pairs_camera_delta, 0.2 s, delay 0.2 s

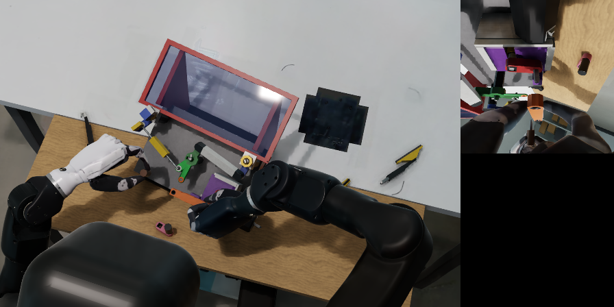R -51 102 1242, -50 -27 82, -42 91 5, 13, tips 1 93 167, 1 131 179, -12 97 120, -32 101 120, -51 103 119. L -161 37 1229, 76 35 55, 45 -89 -5, 12, tips -13 112 155, -13 153 160, 5 116 106, 20 117 104, 41 119 105. Camera 1315, 0 -41 -91

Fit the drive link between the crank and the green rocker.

R: position x=-10 y=-6 z=+6 rotation rx=+0.7 ry=-1.0 rz=-0.3 grip=-13 thumb thumb_x=+0 thumb_y=+0 thumb_z=+0 | L: position x=+0 y=+0 z=+0 rotation rx=+0.0 ry=+0.1 rz=+0.0 grip=-12 thumb thumb_x=+0 thumb_y=+0 thumb_z=+0 middle middle_x=+0 middle_y=+0 middle_z=+0
